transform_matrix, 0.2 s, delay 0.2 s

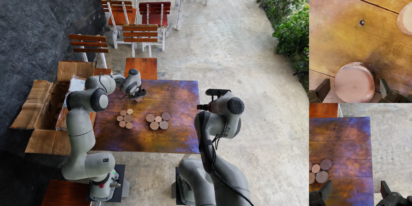R 350 -345 385, 46 -1 -89, 0 -100 1, 88. L 626 122 12, 0 0 -100, -36 93 1, 88. Camera -149 -35 1277, 50 1 -86, 4 -100 1
right matrix: 0.890 -0.002 0.457 0.350 0.002 -1.000 -0.007 -0.345 0.457 0.007 -0.890 0.385; gripper: 0.088
left matrix: -0.935 -0.356 -0.004 0.626 -0.356 0.934 0.004 0.122 0.003 0.005 -1.000 0.012; gripper: 0.088

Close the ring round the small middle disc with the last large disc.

left matrix: -0.934 -0.357 -0.004 0.629 -0.357 0.934 0.003 0.123 0.002 0.004 -1.000 0.013
